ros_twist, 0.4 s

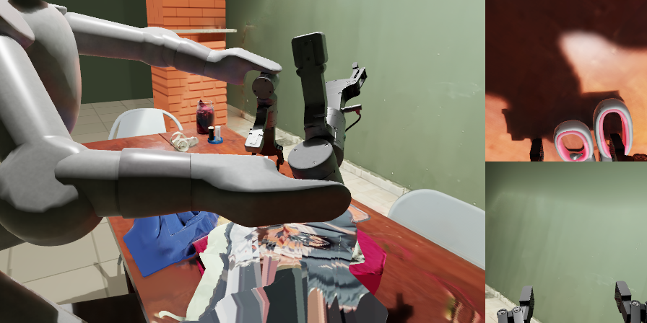R 565 -263 342, 47 79 39, 75 -59 29, 70. L 581 123 24, 9 14 -99, -84 54 0, 57. Camera 225 -879 438, 25 90 -36, 96 -27 1

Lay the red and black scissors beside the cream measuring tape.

right_twist: {linear: {x: 0.000, y: 0.000, z: 0.000}, angular: {x: 0.00, y: 0.00, z: 0.00}}
right_gripper: {position: 0.070}
left_twist: {linear: {x: -0.001, y: -0.001, z: -0.009}, angular: {x: 0.00, y: 0.00, z: -0.02}}
left_gripper: {position: 0.022}
